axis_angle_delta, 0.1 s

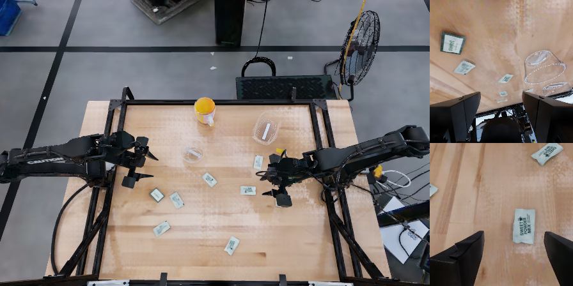R -50 -166 114, -9 62 -78, 100 6 -7, 50. L 15 238 127, -3 -68 -73, 95 -23 18, 55. Camera -295 4 1025, 41 1 -91, 1 -100 -1

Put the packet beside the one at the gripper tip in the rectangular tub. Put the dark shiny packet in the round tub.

right position: 0.2 0.8 -0.9; rotation: -0.99 -0.14 -0.08 6.2; gripper: 4.9
left position: -0.5 0.0 -0.9; rotation: 0.84 -0.23 -0.49 7.0; gripper: 5.4
